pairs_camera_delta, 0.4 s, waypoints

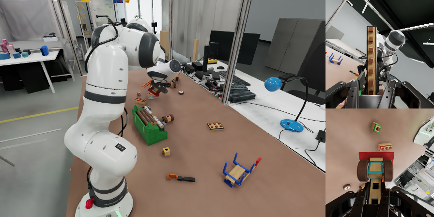R -24 -182 1186, -26 11 96, -84 -52 -16, 32. L 3 -258 1205, -3 35 -94, -83 -53 -17, 53. Camera 716, 0 -85 -53

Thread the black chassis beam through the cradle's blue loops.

R: position x=+1 y=+0 z=+0 rotation rx=+0.3 ry=+0.2 rz=-0.3 grip=-32 | L: position x=+7 y=+4 z=+0 rotation rx=-0.1 ry=-0.4 rz=+0.2 grip=-1
